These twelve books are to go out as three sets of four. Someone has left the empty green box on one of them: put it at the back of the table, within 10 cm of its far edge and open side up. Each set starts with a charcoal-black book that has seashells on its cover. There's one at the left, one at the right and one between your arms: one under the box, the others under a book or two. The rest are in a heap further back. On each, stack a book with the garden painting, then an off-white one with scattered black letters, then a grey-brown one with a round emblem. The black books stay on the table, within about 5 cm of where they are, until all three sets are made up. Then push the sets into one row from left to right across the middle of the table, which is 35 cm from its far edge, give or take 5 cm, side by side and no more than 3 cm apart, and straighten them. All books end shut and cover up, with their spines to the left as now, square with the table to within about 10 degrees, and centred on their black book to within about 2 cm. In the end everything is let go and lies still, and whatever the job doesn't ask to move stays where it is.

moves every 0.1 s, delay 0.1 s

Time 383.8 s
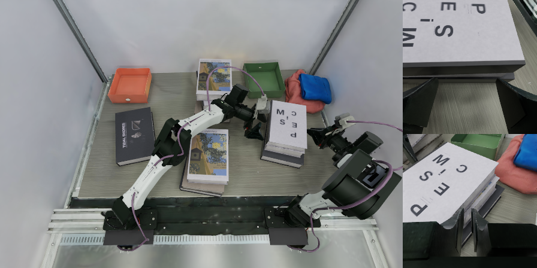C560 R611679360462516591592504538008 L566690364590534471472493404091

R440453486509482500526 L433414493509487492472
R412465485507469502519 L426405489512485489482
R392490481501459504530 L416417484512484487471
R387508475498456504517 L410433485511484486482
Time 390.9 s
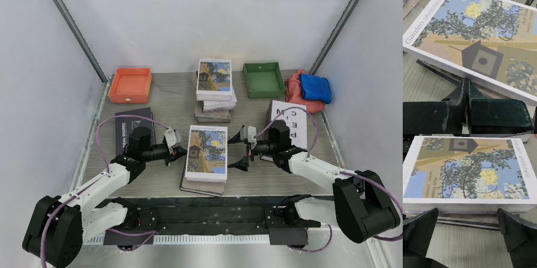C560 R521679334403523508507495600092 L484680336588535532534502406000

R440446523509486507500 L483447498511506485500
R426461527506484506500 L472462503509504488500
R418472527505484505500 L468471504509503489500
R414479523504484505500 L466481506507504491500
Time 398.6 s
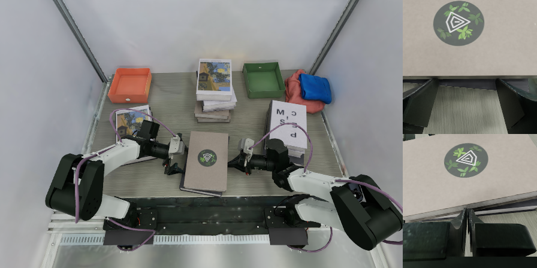C560 R524691328408529526528505596000 L484693332589545492489503401092

R516416509518499516500 L560418508502517480500
R527426510516501514500 L573420513503518480500
R534435508515503512500 L582424516504519481500
R537445504513503509500 L587430511504519481500
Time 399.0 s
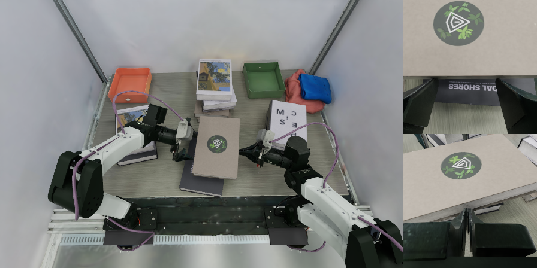C560 R535675335412515544544497590000 L496678340591541490486508401092

R537452500511503507500 L590431507505520481500
R536459497509502505500 L591434501505520481500
R536465495508502504500 L592436497505520481500
R536472499505501503500 L594440494504521481500
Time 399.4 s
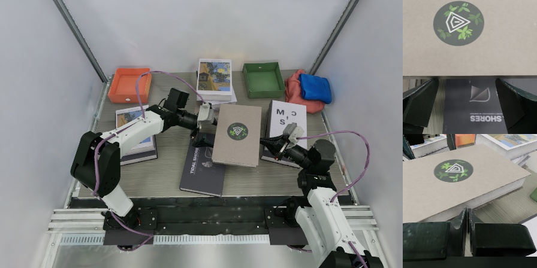C560 R554665342425505566565490575000 L515670349591537484480507402092

R536477504503500502500 L596443492503521480500
R537479511502498501500 L598445493502521480500
R538479516501496500500 L599446491502520479500
R539480517502493500500 L602446491503518478500
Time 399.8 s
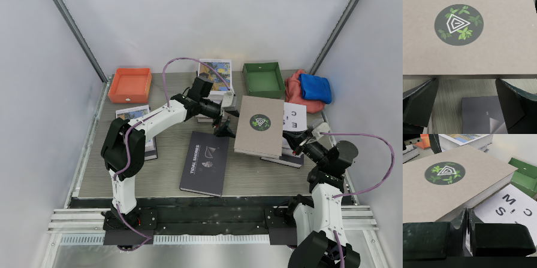C560 R575662348443504582582492557000 L536667357592533478476503403092

R538481517502490500500 L604446489505515478500
R533490513502487500500 L598452482507514478500
R526496510503485500500 L592460475508514479500
R506513502501482502500 L574472468509513482500
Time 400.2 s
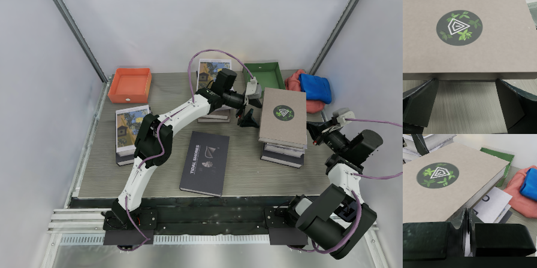C560 R598662357456508590590497544000 L559666367594524477475502403092

R491527495499481505500 L561481464509514484500
R478523492499481506500 L545484461509513488500
R473515491499481507500 L537480461509513489500
R471506491502482505500 L531481461508512491500
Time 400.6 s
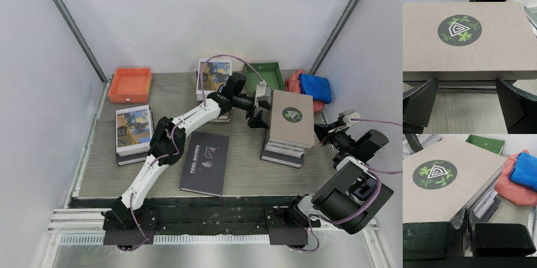C560 R607671360460512591591500540000 L568673369595522476475500403092

R471501492503482504500 L529485462507512492500
R472504492503483504500 L528488464507511492500
R474507493502484505500 L528493466508510492500
R482508495502489503500 L523497473506509493500
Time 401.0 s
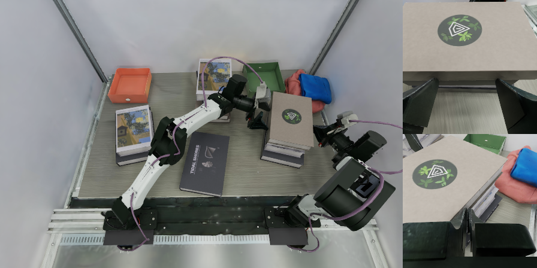C560 R608674360460513591591500541000 L568675369594523476476499403092

R490505497503493501500 L517500480505507495500
R503499496503498499500 L502496491503506496500
R517497496502504499500 L487497501500505498500
R525475497505508498514 L477477504502504498500
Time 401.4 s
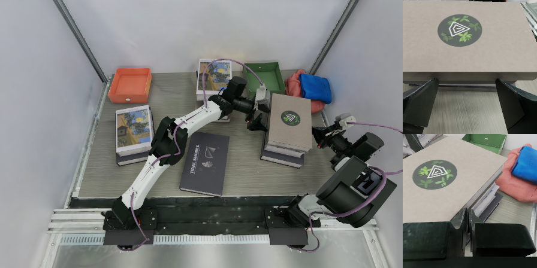C560 R608676360460512591591499541000 L568677368594523475475499403092

R532454500508511495507 L469455508503502497500
R511436513510504494514 L466438514505494498487
R491423525511496492505 L466423517506488499486
R470438541508485494518 L461418522508485498478
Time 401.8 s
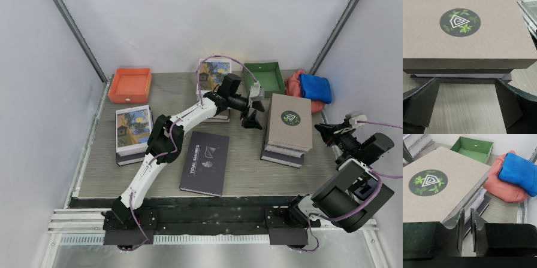C560 R612666360466508594594495535011 L562674371594524475475497403085

R457460552502478497512 L457423528508484498487
R450483556497473500520 L445444539505483498480
R447495557494470501513 L435462550502481500488
R446500555494470501520 L429477553499481500480
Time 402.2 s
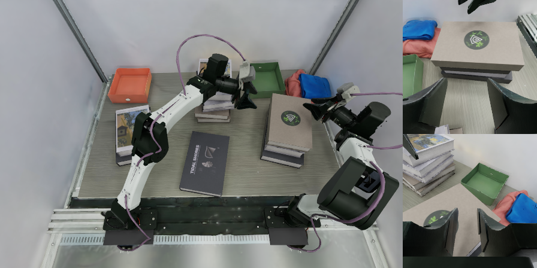C560 R597652376443506582581489557033 L550653379597521489488506401060

R444500553495471500512 L428479551498482499488
R443501551496471500519 L428478545499483498480
R442504548497472501512 L430473543502484497488
R440506546497472502520 L429471542505484497480
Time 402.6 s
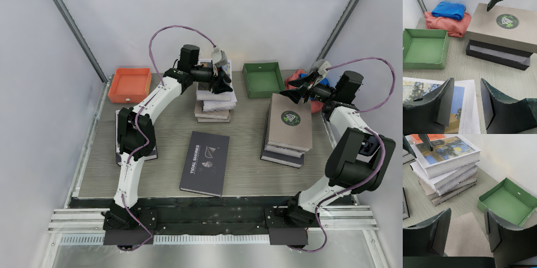C560 R579651395421509561561493579055 L527653398597522508507502400038

R438508544497472503513 L429470544507483496488
R437507541498473503520 L430491546505482498480
R436507538499473503512 L431511549502481500488
R442509530500476503517 L441521543502483503487
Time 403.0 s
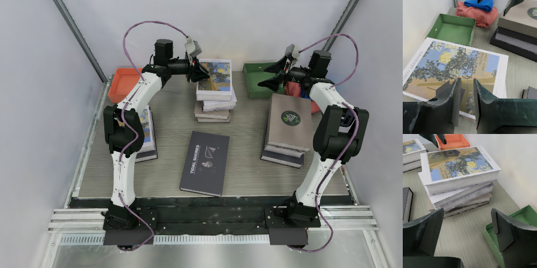C560 R558654411408509537537496593078 L504653413594521525525502403015

R448510525500479503509 L449526539503485504495
R461517514500484502509 L470538527500489507491
R471521509501488501500 L486548518497491508500
R480529501499491500500 L504546508496495509500
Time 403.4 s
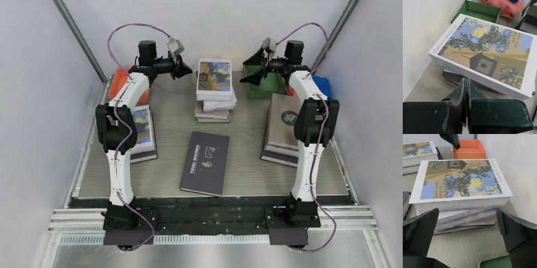C560 R541658420402507519518495598091 L489658423589524538539503408000

R486534497498494500500 L515541502496497509500
R490528495498495500500 L519528499498498507500
R492521495499496501500 L518520498499499506500
R495513497500497501500 L510514500500499505500
